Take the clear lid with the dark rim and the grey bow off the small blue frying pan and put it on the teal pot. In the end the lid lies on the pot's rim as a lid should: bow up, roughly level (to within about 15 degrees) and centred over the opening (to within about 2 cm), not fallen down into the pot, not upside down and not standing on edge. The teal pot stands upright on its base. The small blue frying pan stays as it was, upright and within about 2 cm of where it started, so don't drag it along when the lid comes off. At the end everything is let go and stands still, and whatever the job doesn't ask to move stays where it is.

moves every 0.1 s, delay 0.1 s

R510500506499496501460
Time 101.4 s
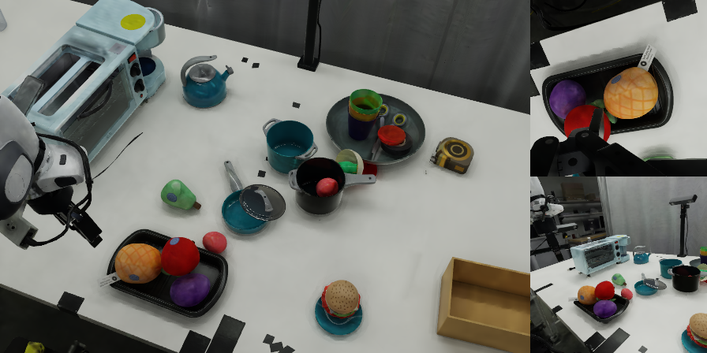C554 R415732385517599499422514560087e388624275

R521500512499492502460
R534501520498488503460
R544501527498485503460
R548501531497484503467
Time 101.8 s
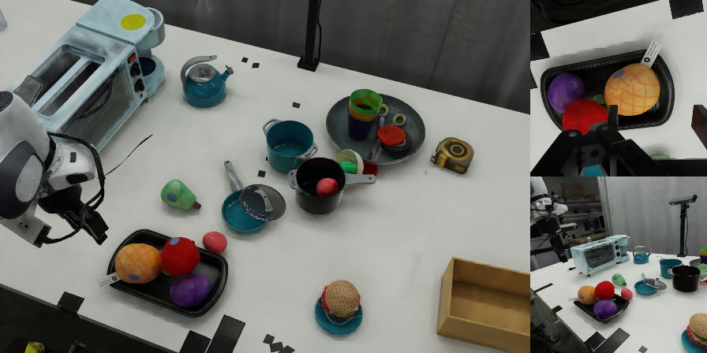C554 R421732387515599500416513553055e391623278

R548502533497484503477
R548503534497483504487
R548504535497483503500
R548505535497483503500
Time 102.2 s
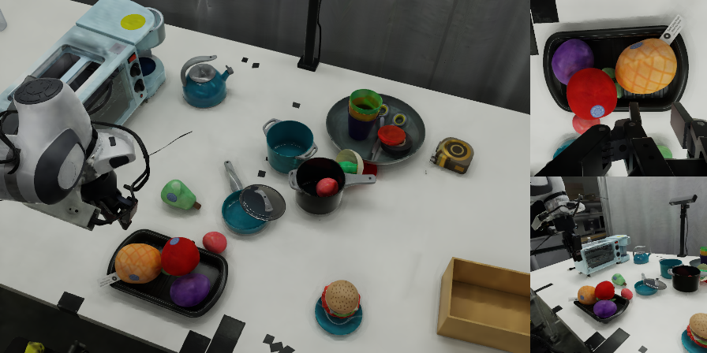C554 R433733394510599499408510538031e397621289

R549506535497483503500
R549506534497483503500
R550507534497483503500
R550507534497482502500
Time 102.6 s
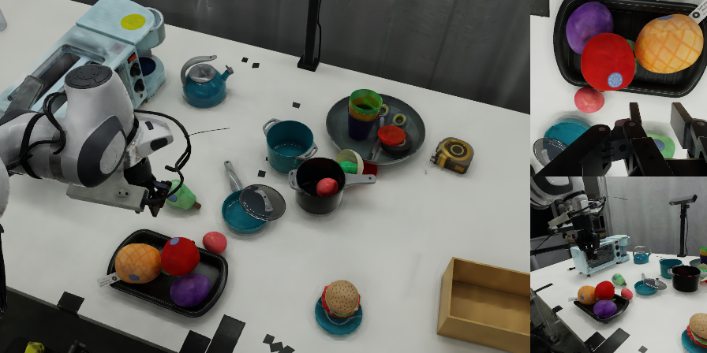C554 R446735402506600498403507523031e404621300

R550507533497482502500
R550508532497483502500
R550509531496483503500
R549509530496483503500
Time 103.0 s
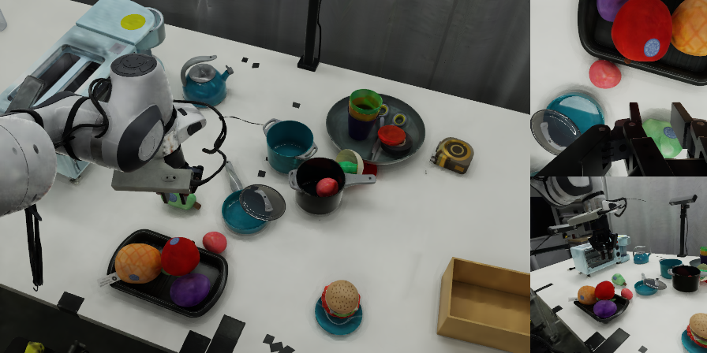C554 R458738410504600498400504506031e412623311

R548510529495483504500
R548511529495483504500
R547511529495483504500
R547513529495483504500
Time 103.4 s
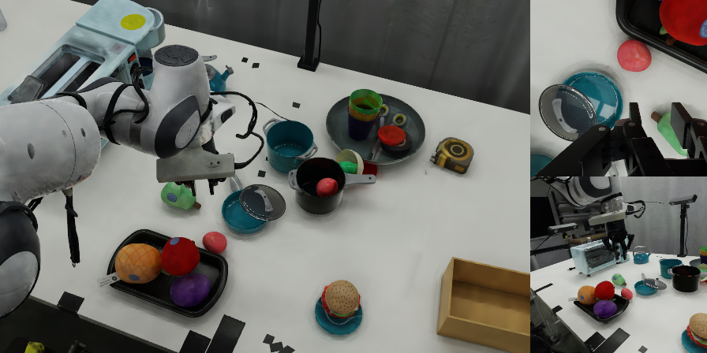C554 R471741417502600495401501489031e420628322

R546514529495483505500
R546514529495483505500
R546517528495483505500
R545519528496483504500
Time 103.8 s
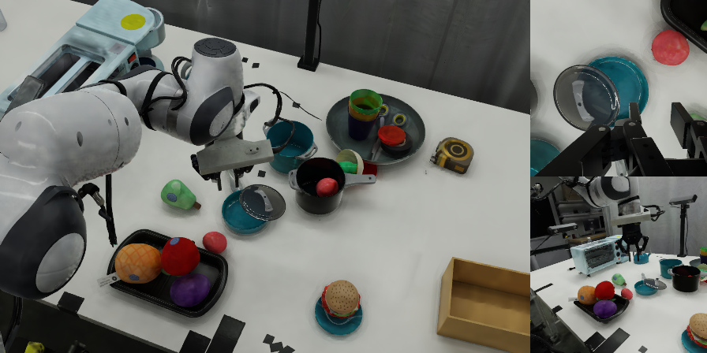C554 R482746424499600492404497472032e428635332

R542520526496484504500
R533515521497488503500
R527515516497492502500
R522514513497495501500
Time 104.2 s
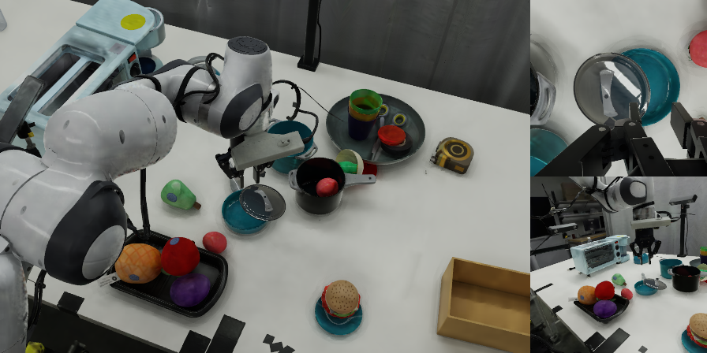C554 R491753430497599490408493461032e435643340

R519513510498496501500
R517511508498496500500
R515509506498497500500
R514507505498497500500
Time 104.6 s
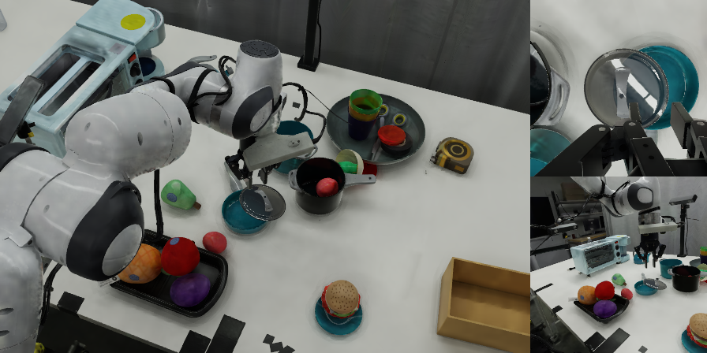C554 R495757432496599489410492458032e438648344

R513505504
R512505503
R512505503
R511504502
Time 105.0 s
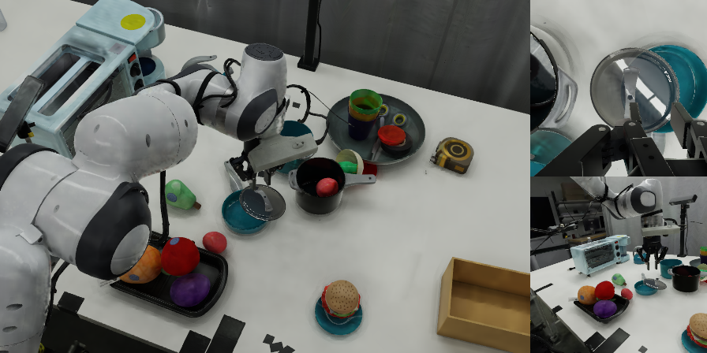C554 R496760434496599489410492457032e440650345

R510502502
R509499501
R508497501
R507497500
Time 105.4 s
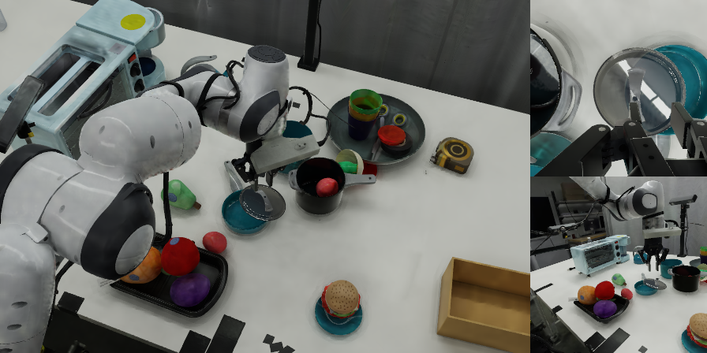C554 R497761434496599489410491457032e441652346

R507497500
R505498500
R503499500
hold
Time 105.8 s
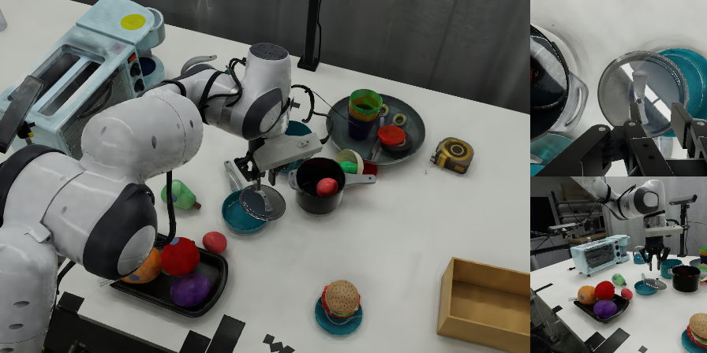C554 R499760434496599488410491457032e441652347

hold
hold
hold
hold
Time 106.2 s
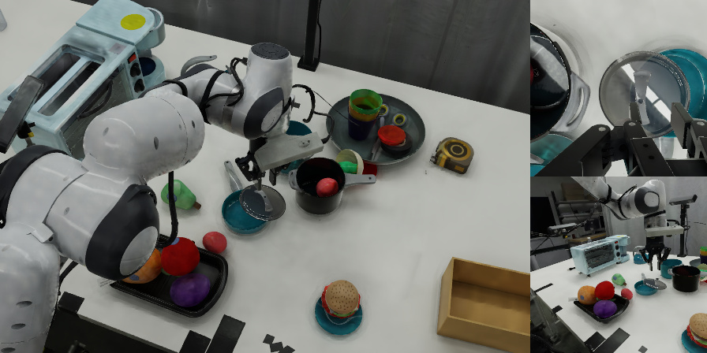C554 R499761434496599488411491456032e442653347

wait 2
R499506503500499500500
R499513507501498499500
R498522507501497499500
R499527508502497498500
R502524508503498498500
R502522507503498498500
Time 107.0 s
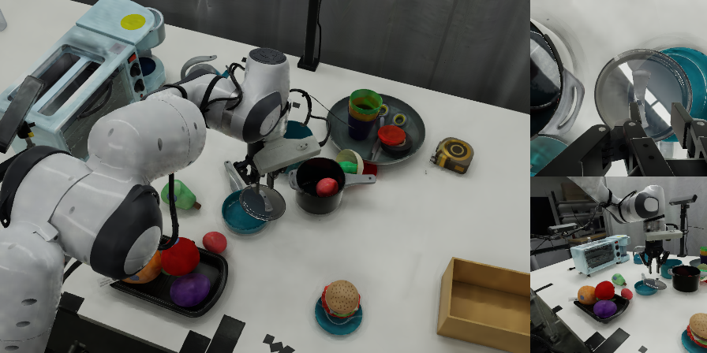C554 R498766435496599487412490454032e442655348

R502518505503499498500
R502514504502499498500
R502513504502499498500
R502512504503499498500
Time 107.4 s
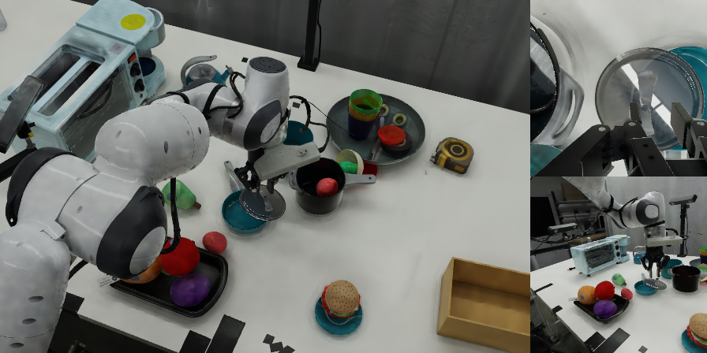C554 R498771435496599486412490454032e443657349

R502511504503500498500
R502510503503500498500
R501510503502500498500
R501509502502500498500
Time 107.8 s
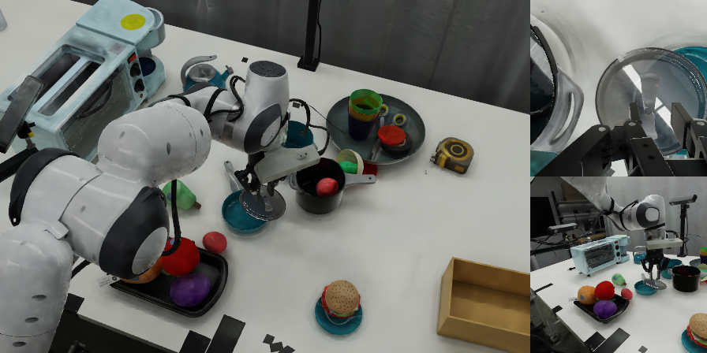C554 R498773435496599487412490453032e443658350

R501508502502500498500
R502506503503500498500
R502505503503500498500
R502504503503500498500
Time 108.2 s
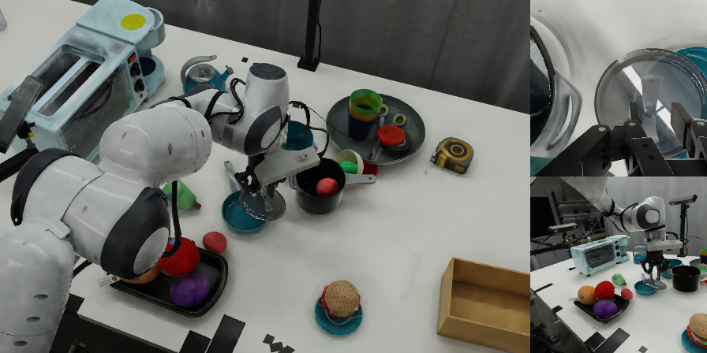C554 R498774435496599487412490453032e444658350

R501504502502500498500
R501503502502500498500
R500503501
R500502499501500499468
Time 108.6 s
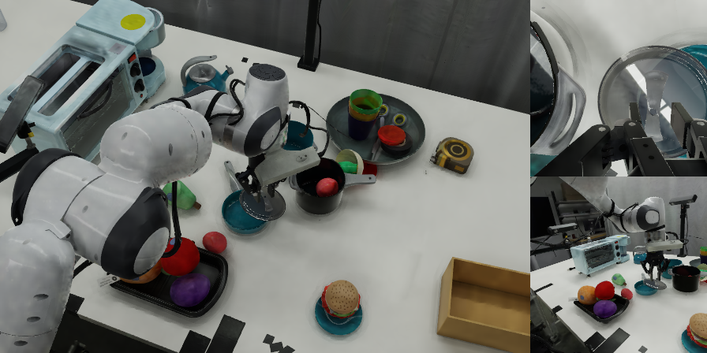C554 R498775436497599488412492453032e444659350

R500501498501500499468
R500500498500500499471
R500499498500500499481
R499499497499500500488
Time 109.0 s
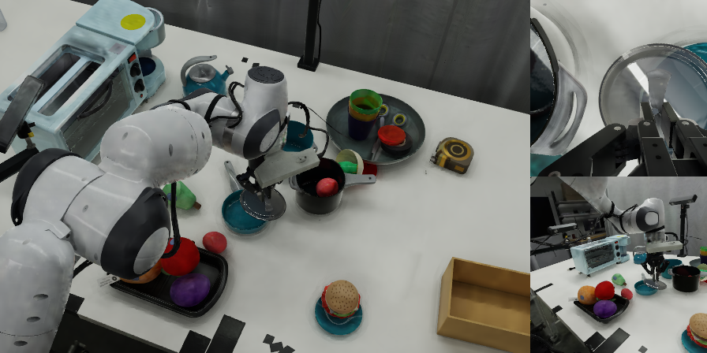C554 R498776436498599489412493453012e444658350

R499499497499500500488
R499499497499500500488
R499499497
R499499498
hold
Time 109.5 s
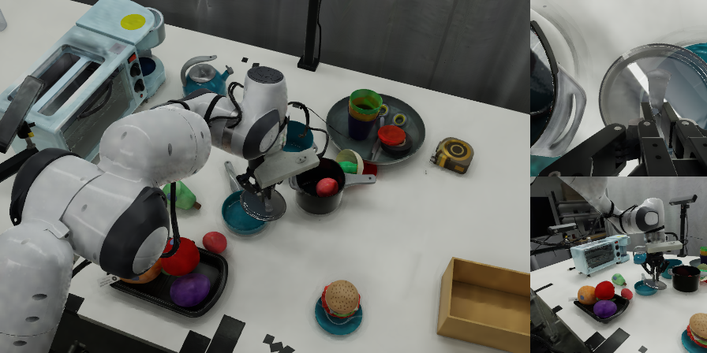C554 R498775436498599489412493453012e443658350

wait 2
R497493499
R495487499
R492476498503500495490
R490466497505501490490
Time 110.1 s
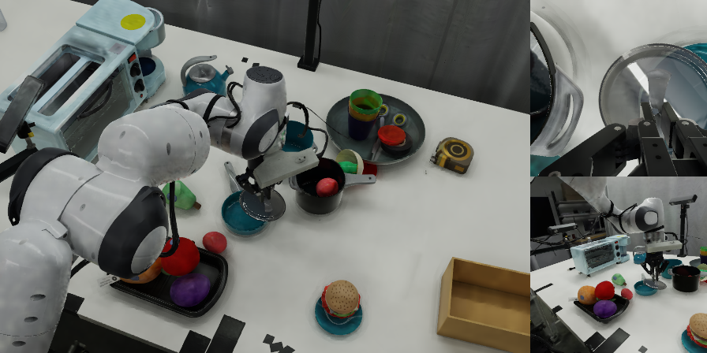C554 R498774435499599489412494452012e442655349

R491458497508497485490
R490454497510492483490
R493453500510487484490
R497454503510484486490
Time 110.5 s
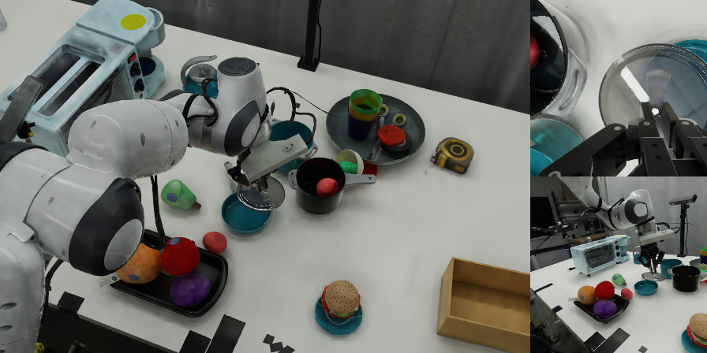C554 R496762437515599498417511446012e436646344

R506462515507482491490
R513470526505479495490
R515480528503482498490
R519488538502481500490
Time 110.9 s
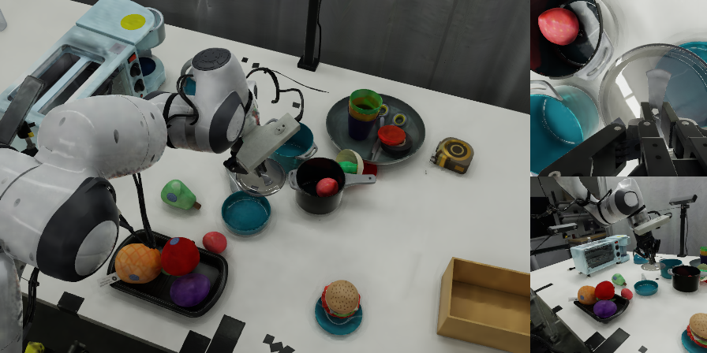C554 R497752440522597506429520432012e433641340

R523493546502480501490
R523497546502483502490
R524503549501483502490
R523505548500483503490
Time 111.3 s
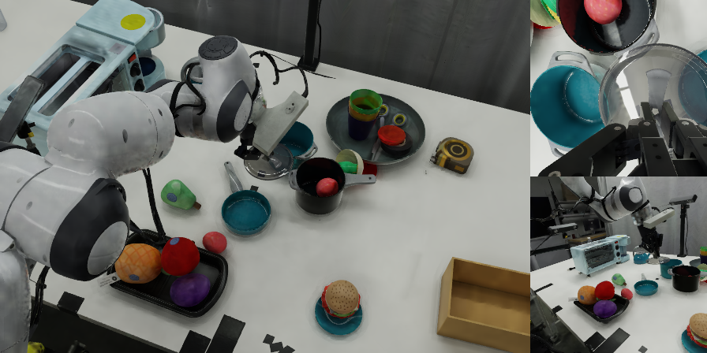C554 R502749448523597511444522420012e435645342

R521506547500483503490
R517505538501489504490
R515506533501492504490
R513507529501493504490
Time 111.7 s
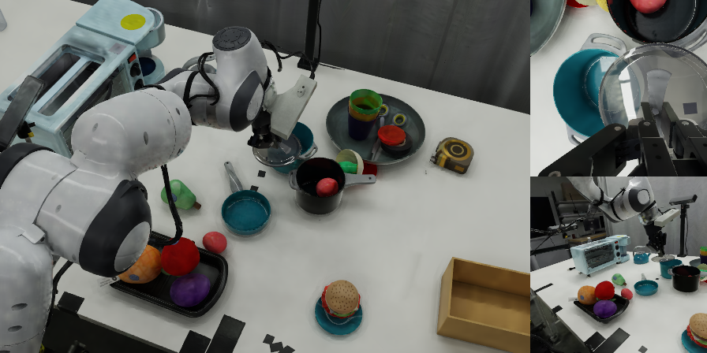C554 R506751457522597513455522413012e440652347

R512507528501494504490
R511507526501495504490
R510507523501496504490
R509506521501497504490
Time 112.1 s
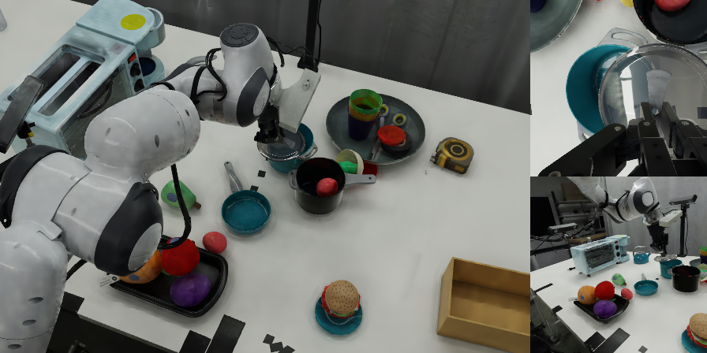C554 R508752462521597514461521411012e442656350

R509505520501497504490
R509505519501497504490
R508504519502497504490
R507504516502498504490
